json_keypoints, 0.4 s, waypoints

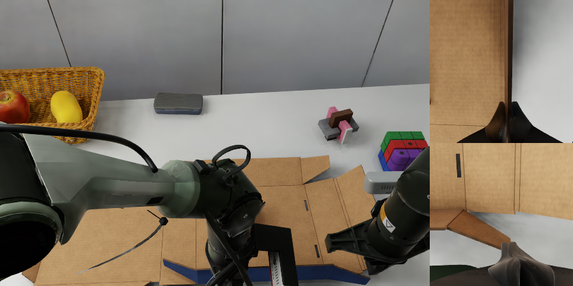R 162 -206 93, 5 0 -100, -1 -100 0, 0. L 172 8 51, 3 0 -100, -100 2 -3, 2. Camera -85 41 652, 66 -3 -75, -5 -100 0
{"right": {"points": [155.4, -205.8, 212.7, 161.6, -195.9, 92.8, 161.5, -215.9, 92.8]}, "left": {"points": [167.9, 7.6, 170.6, 160.5, 7.8, 50.3, 182.9, 7.4, 51.1]}}

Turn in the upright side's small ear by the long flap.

{"right": {"points": [149.7, -205.0, 213.9, 152.8, -195.1, 93.9, 152.8, -215.0, 93.9]}, "left": {"points": [168.4, 7.5, 166.5, 161.8, 7.8, 46.3, 181.8, 7.5, 46.8]}}
